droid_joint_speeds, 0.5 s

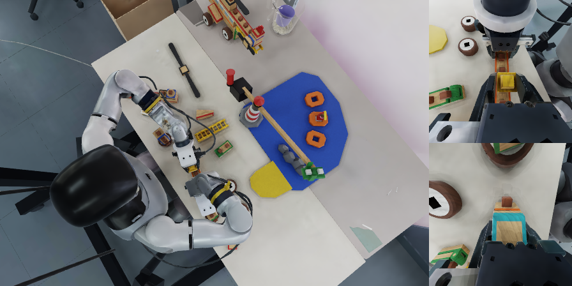R joints -79 -50 93 -33 -63 -64 43, 144 -96 14, 1 0 -100, -95 31 -1, 31. L joints -78 52 -95 -23 -52 14 -28, 158 -34 62, -25 -70 -67, -94 33 1, 31. Camera 177 -135 900, 11 15 -98, 78 -63 0

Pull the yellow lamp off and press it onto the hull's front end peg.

[-0.01, 0.02, -0.01, 0.03, 0.02, -0.02, -0.03, 1.00, -0.21, 0.25, 0.07, -0.21, -0.20, 0.15, -0.05, 1.00]
